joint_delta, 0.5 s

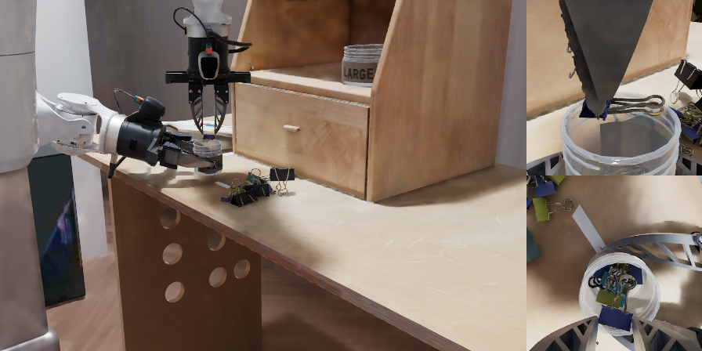R joints 20 -99 -49 -78 -41 -49 7, 390 79 86, 0 -1 -100, -84 55 -1, 19. L joints 112 -74 -85 -99 -4 -3 -36, 381 73 35, 69 -68 -26, -70 -71 0, 50. Camera -197 -792 323, 61 74 -29, 77 -64 -1

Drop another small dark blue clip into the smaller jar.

R576608473263646711657515 L500500500500500500500459
